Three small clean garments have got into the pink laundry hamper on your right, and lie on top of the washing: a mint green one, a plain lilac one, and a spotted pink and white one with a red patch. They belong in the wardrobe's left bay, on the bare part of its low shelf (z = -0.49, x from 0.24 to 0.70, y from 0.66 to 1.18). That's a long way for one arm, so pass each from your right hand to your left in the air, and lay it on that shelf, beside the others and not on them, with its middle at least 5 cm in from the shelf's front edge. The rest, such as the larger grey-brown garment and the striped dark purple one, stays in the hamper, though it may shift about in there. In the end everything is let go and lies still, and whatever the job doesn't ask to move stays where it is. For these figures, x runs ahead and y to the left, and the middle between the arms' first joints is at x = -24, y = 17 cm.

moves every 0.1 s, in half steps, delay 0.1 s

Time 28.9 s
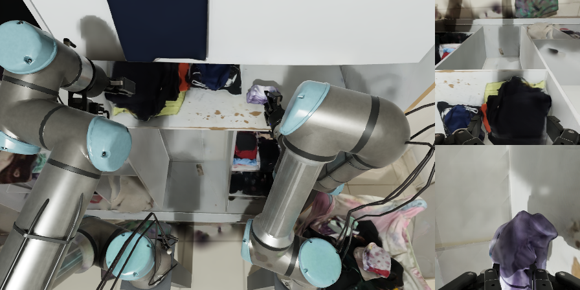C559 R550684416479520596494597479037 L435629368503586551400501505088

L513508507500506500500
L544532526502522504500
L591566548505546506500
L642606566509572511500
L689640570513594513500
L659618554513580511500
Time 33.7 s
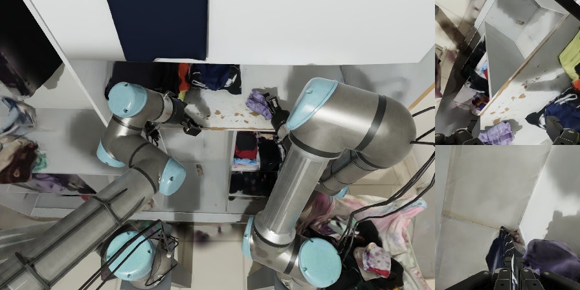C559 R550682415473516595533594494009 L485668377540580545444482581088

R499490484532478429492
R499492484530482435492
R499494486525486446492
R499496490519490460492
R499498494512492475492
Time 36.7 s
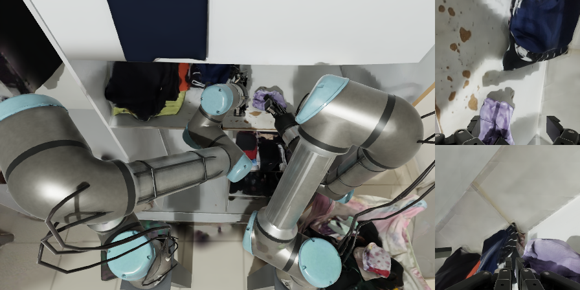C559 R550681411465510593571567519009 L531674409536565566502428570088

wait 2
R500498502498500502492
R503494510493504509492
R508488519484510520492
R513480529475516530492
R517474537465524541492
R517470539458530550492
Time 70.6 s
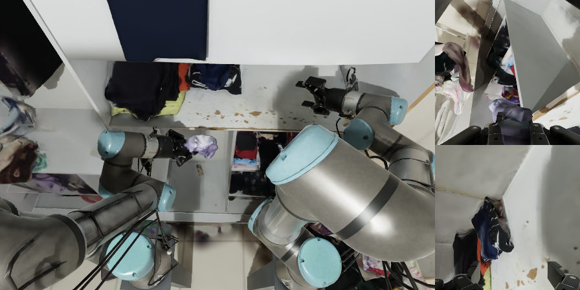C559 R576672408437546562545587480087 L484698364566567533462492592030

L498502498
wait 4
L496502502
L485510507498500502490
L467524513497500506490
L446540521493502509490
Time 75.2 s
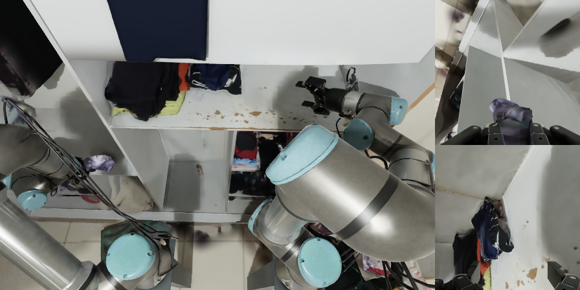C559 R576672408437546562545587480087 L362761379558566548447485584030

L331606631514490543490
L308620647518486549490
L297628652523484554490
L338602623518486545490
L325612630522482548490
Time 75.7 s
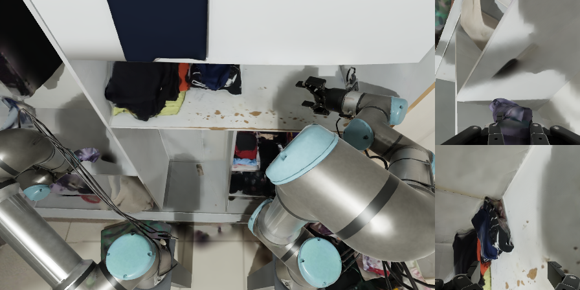C559 R576672408437546562545587480087 L333779401537573557448465578030

L323612628527478552490
L317616629531474556490
L320614622535472557490
L337604605537472555490
L361590584537472551490
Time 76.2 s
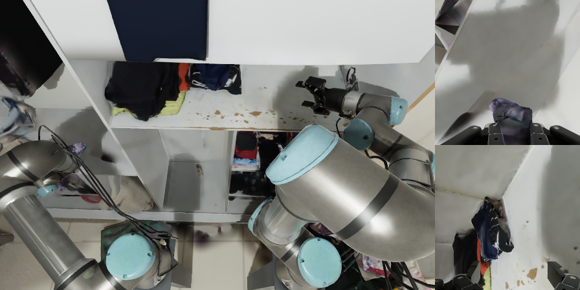C559 R576672408437546562545587480087 L306796420510571570453441566030

L387572564534474543490
L412556546531476537490
L436542530527480530490
L458528520520486520490
L475516510513490513490
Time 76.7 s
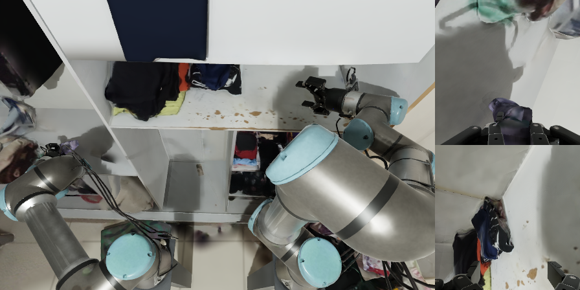C559 R576672408437546562545587480087 L289807429486557581461422549030

L487508507507494507490
L494504505
hold
hold
hold
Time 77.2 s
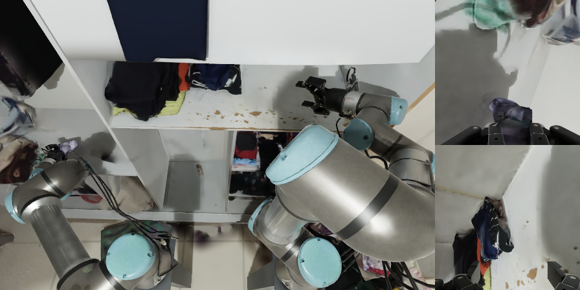C559 R576672408437546562545587480087 L287809430481553582463418544029

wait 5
R505506493500500498500
R522522478501502490500
R546548450504502478500
R573580415507504463500
R592610384508504451500
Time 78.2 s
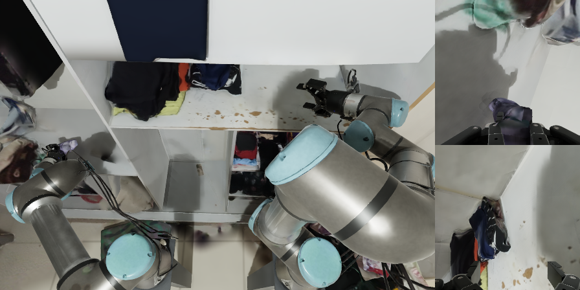C559 R578675406439548563548586481087 L287809431480553582463418544029

R603634352507502441500
R602652330502498436500
R592662315500494432500
R565628354497494448500
R552628355496492450500
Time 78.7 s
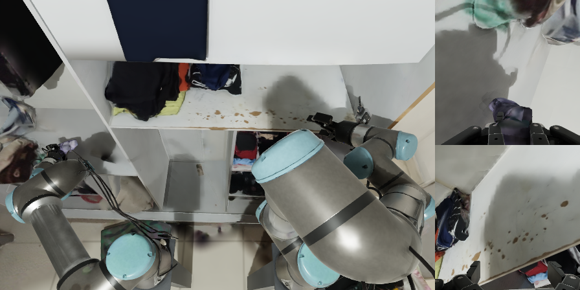C559 R593694385456562565571568483087 L287809431481553582463418544029

R536622360492490455500
R526620363490490457500
R517610376491490461500
R510586403491490471500
R504558435494494480500
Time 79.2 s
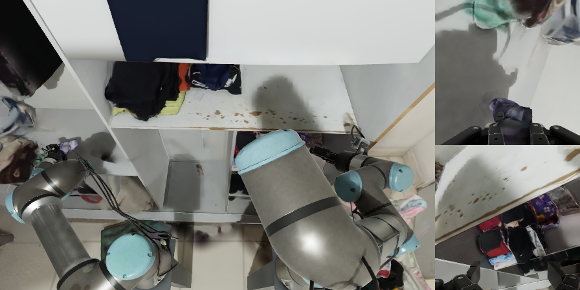C559 R598712364469573560586549485087 L287809431481553582463418544029

R501536462497496488500
R500518480497498494500
R501510490
R499506494
R500504496
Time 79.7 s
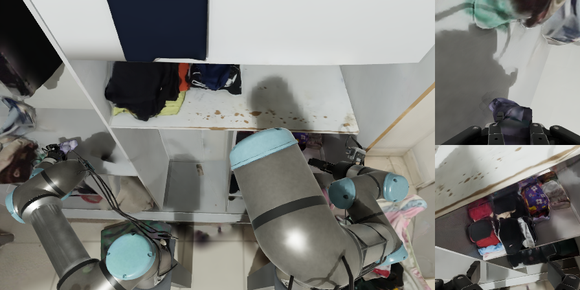C559 R599717358472576558589543486087 L287809431481553582463418544029

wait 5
R504498502
R516500501500496498500
R534504501499490494500
R558510499499484488500
R584518499498478482500
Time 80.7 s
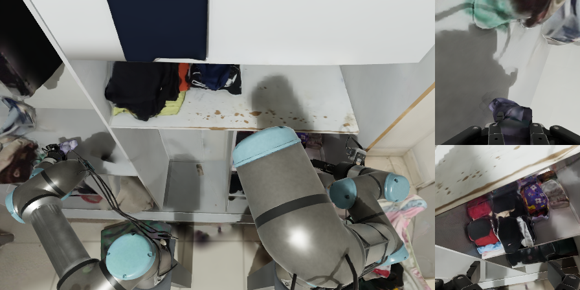C559 R599718358472577558590542487087 L287809431481553582463418544029

R608528497498470478500
R632540494498464474500
R652558493498458472500
R670578491495452470500
R686602488495446468500
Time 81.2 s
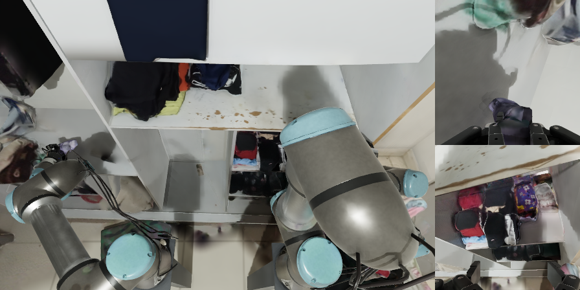C559 R616723357473581552595531502087 L287809431481553582463418544029

R695628483495442466500
R699656477495438466500
R653630481496452474500
R651650477496448474500
R646674471496446476500
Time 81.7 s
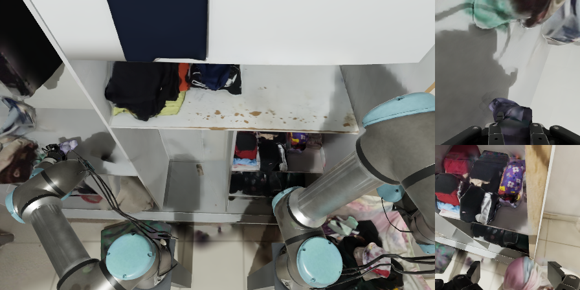C559 R642739355473586543595517526087 L287809431481553582463418544029

R651708463496438474500
R618672468496450480500
R611694462496446480500
R601714457496444482500
R594744450496438482500
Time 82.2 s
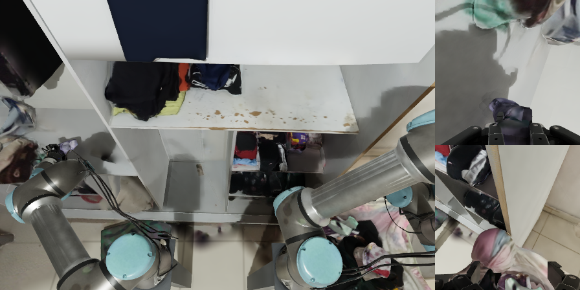C559 R664767350473590533584506553087 L287809431481553582463418544029

R571698458497452486500
R558712453497450486500
R544718448497450488500
R531734443497446488500
R519740440497446490500
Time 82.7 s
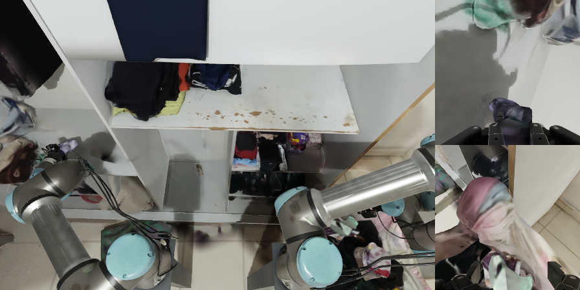C559 R675799343472593524567501574087 L287809431481553582463418544029

R507732441497448490500
R495712444497452492500
R488682451497458494500
R484648459498466496500
R485608471498476498500
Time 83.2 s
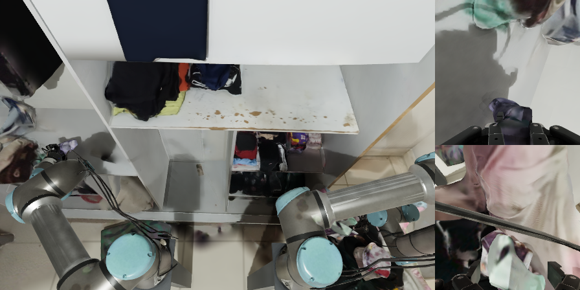C559 R676831335472595515546500589087 L287809431481553582463418544029

R488570481498484498500
R493540489500492500500
R495522494
R498510498
R498506500
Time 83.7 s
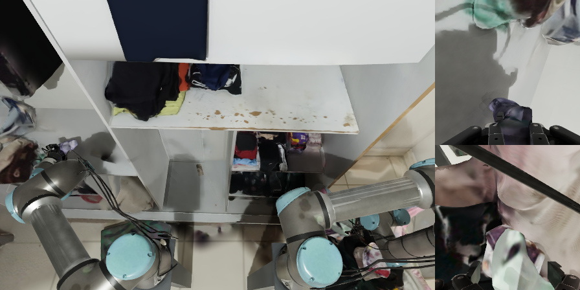C559 R675842332471595512538500592087 L287809431481553582463418544029

hold
hold
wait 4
R498510500
R494522501 L500502500
R490534501 L500504500
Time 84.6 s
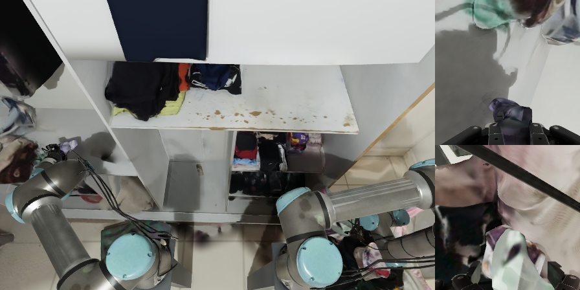C559 R674843332471595512538500593087 L287809431481553582463418544029

R488540503 L500506500
R486544503 L500508500
R484546505 L502512498
R484548505 L502514498
R484548505 L502514498
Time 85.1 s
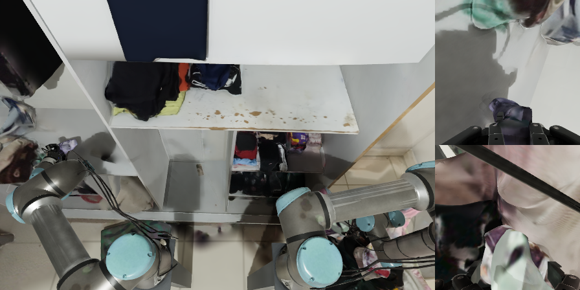C559 R673849332471595512538500592087 L287809431480553583463418544029

R484548505 L502514498
R484548505 L502516498
R484548505 L502516498
R484548505 L504518498
R486542505 L504516496
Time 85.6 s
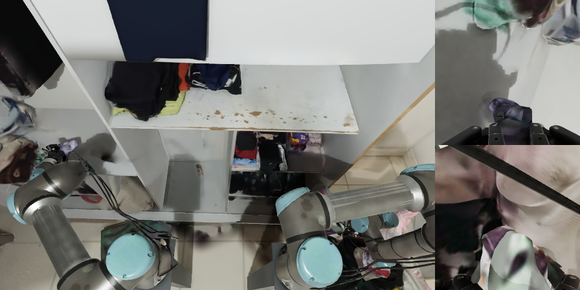C559 R671856332471595512538500592087 L287810431480553583463418544029

R486542505 L504520496
R487542507 L502522498
R486538505 L502522498
R488530505 L502524498
R492522503 L502528498
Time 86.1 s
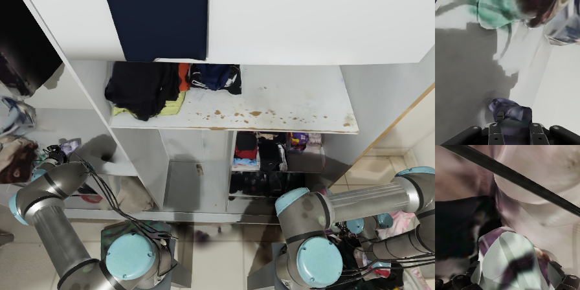C559 R669862333471595512538500592088 L287812431480553583463418544029

R494514503 L502530498
R496510502 L502532498
R498506502500500500460 L502526498500500500540
R498504502500500500460 L504520498500500500540
R498502502500500500460 L504514496500500498540
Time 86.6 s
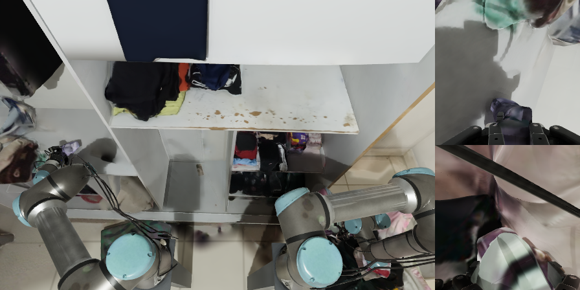C559 R668865333471595512538500592088 L287815431480553583463418544029

L504510496500500498540
R500500500500500500460 L504508496500500498540
R500500500500500500460 L502508498500500498540
R500500500500500500460 L502506498500500500527
R500500500500500500460 L502506498500500500519
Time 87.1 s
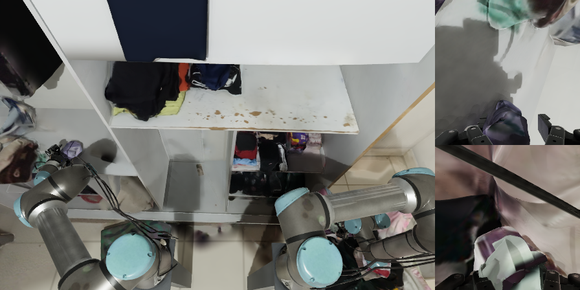C559 R668865334471595512538500592058 L287816431481553583463418544070

R500500500500500500460 L500504498500500500518
L500500500500500500508
hold
hold
hold
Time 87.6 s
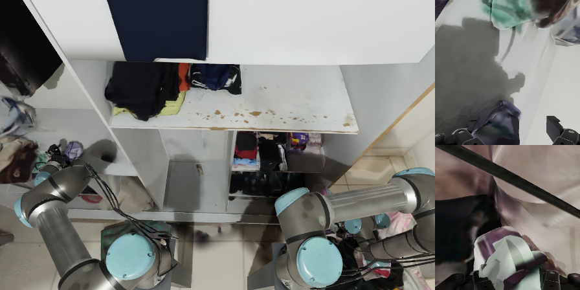C559 R668865334471595512538500592058 L287817430481553583463418544088

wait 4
R502488498 L501498490
R504476496 L504498478
R507466493 L507498467
R511456493 L508500459
R511460493 L509500463
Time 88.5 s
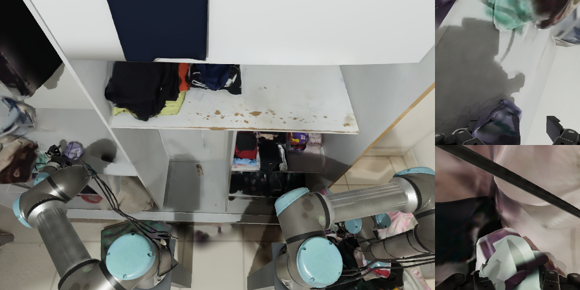C559 R668863333471595512538500592056 L287817428481553583463418544088

R511460493500500498460 L509500461
R511460491498500498460 L508498459
R511460491498500498460 L508498459
R511460491500500500460 L508496459
R509464493500500500460 L509498461
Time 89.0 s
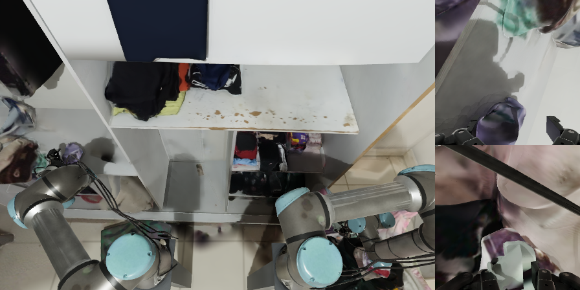C559 R669857333471595512538500592044 L289817423481553583463418544088

R509466493500500500460 L509498463
R508474495 L508498471
R508476495 L506496473
R508478495 L504494476
R508478495 L504492478
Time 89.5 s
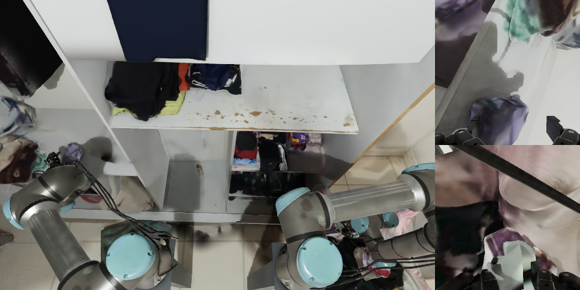C559 R670853332471595512538500592044 L290816418481553583463418544088

R508480495 L504492480
R506480495 L504492480
R506482495 L504492482
R506484495 L503494484
R506484495 L503494486
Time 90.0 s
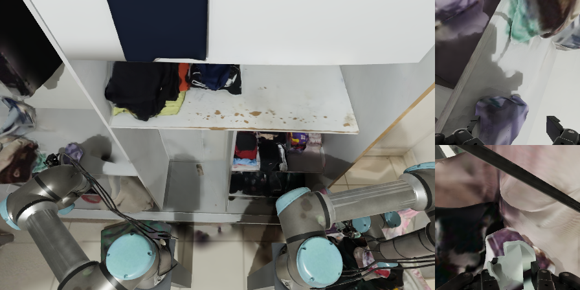C559 R670850331471595512538500592044 L291815415481553583463418544088

R506486495 L503494486
R506486495 L503494488
R506488497 L503496488
R506490497 L501496490
R506490497 L501496490
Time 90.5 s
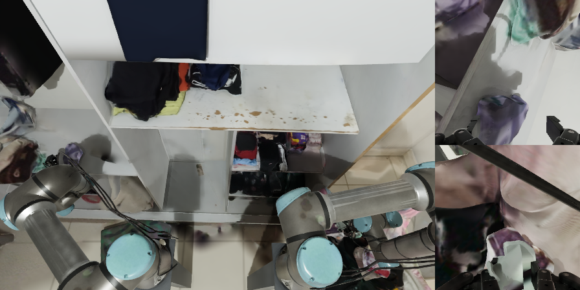C559 R671849331471595512538500592044 L291814413481553583463418544088

R506490497 L501496492
R504490498 L501496492
R504490498 L501498492
R504490498 L501498492
R504490496 L501498492
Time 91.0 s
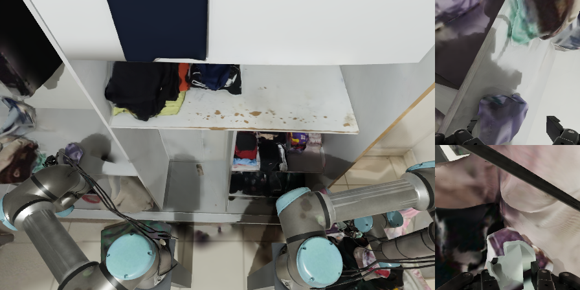C559 R671848331471595512538500592044 L291814412481553583463418544088

R506490495 L501496492
R506492495 L501496492
R506492497 L501496492
R504492498 L501498492
R504494498 L501498494
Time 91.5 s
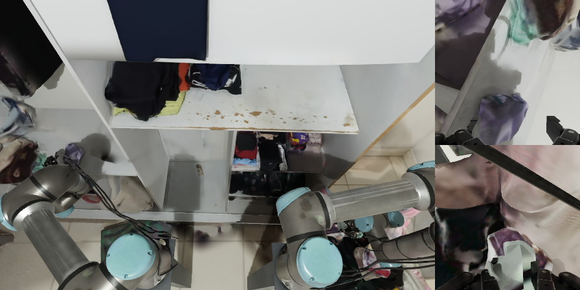C559 R671847331471595512538500592044 L292813410481553583463418544088

R504494498
R504496498
R504496498
R504496498
hold
hold
